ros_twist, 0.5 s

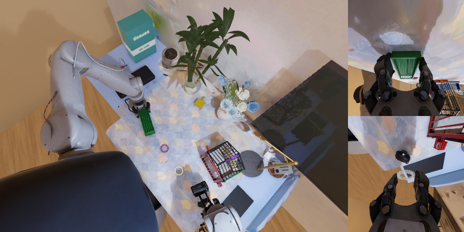R 337 -173 162, 7 4 -100, 100 0 7, 44. L 226 444 14, -2 -23 -97, 100 -9 0, 68. Camera 230 -11 1020, 15 33 -93, 91 -41 0

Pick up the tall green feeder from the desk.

right_twist: {linear: {x: 0.005, y: 0.105, z: -0.054}, angular: {x: -0.19, y: -0.12, z: 0.47}}
right_gripper: {position: 0.031}
left_twist: {linear: {x: 0.000, y: 0.000, z: 0.000}, angular: {x: 0.00, y: 0.00, z: 0.00}}
left_gripper: {position: 0.052}
